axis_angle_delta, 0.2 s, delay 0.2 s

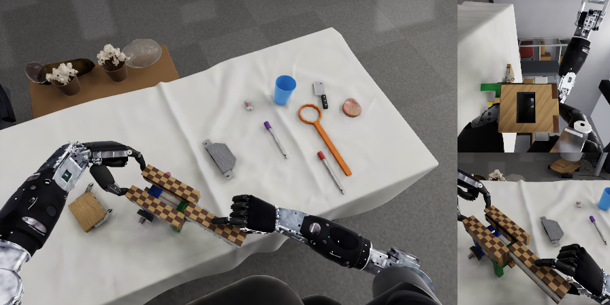R 272 -45 110, 36 93 -1, 3 0 100, 37, tips 28 11 145, 17 70 142, 2 26 75, -14 30 76, -32 34 79. L 444 93 113, -51 -38 -77, 61 -79 -1, 51, tips -16 11 142, -6 84 138, 6 33 70, 22 35 69, 39 39 69. Camera 125 -7 764, 41 -18 -89, -39 -92 1

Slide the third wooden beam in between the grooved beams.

right position: 0.2 0.6 0.0; rotation: 0.61 0.18 -0.78 1.0; gripper: 0.0; thumb: 0.0 0.0 0.0; index: 0.0 0.0 0.0
left position: 0.0 -0.1 0.0; rotation: -0.99 0.00 0.12 0.2; gripper: 5.8; thumb: 0.0 0.0 0.0; index: 0.0 0.0 0.0; ring: 0.0 0.0 0.0
